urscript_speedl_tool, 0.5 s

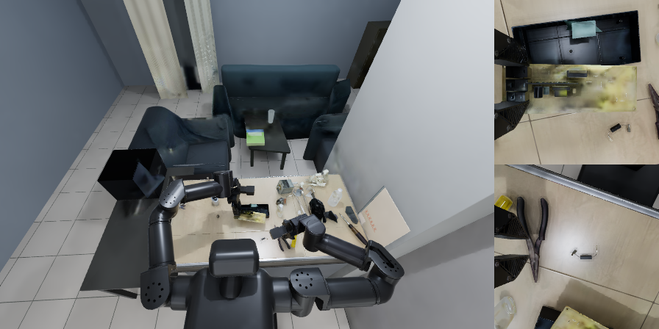R 189 1103 410, -15 97 17, -35 -22 91, 19. L -63 1108 548, 16 97 -19, -14 -17 -97, 43. Camera 1208, -1 77 64, 100 1 0

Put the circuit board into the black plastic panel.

speedl(in_tool([0.000, 0.000, 0.000, 0.00, 0.00, 0.00]), a=5) # right
rq_move(205) # right
speedl(in_tool([0.007, -0.009, 0.000, -0.01, 0.06, -0.32]), a=5) # left
rq_move(192) # left
